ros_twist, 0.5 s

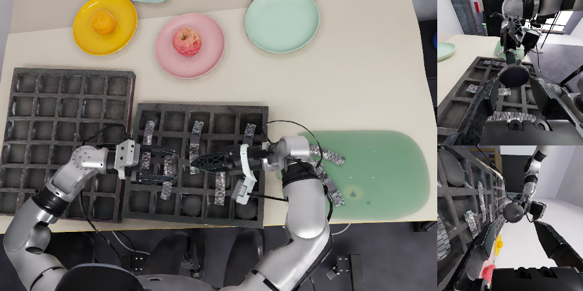R 271 -48 139, -11 99 -11, -6 10 99, 64. L 272 20 135, -2 -95 -30, -100 -2 10, 49. Camera 147 -203 867, 22 16 -96, 2 -99 -16

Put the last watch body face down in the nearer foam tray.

right_twist: {linear: {x: 0.002, y: 0.005, z: 0.002}, angular: {x: 0.16, y: 0.11, z: 0.00}}
right_gripper: {position: 0.065}
left_twist: {linear: {x: 0.001, y: -0.018, z: 0.001}, angular: {x: -0.17, y: -0.09, z: -0.01}}
left_gripper: {position: 0.037}
